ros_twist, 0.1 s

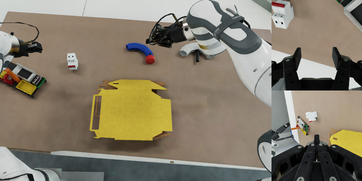R 578 -24 259, 9 81 -58, -6 -57 -82, 0. L 531 486 186, 47 -3 -88, -27 95 -17, 61. Camera 8 1 965, 43 2 -90, 7 -100 2

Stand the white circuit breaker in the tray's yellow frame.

right_twist: {linear: {x: 0.000, y: 0.000, z: 0.000}, angular: {x: 0.00, y: 0.00, z: 0.00}}
right_gripper: {position: 0.000}
left_twist: {linear: {x: 0.003, y: -0.044, z: -0.047}, angular: {x: 0.21, y: -0.11, z: -0.13}}
left_gripper: {position: 0.061}
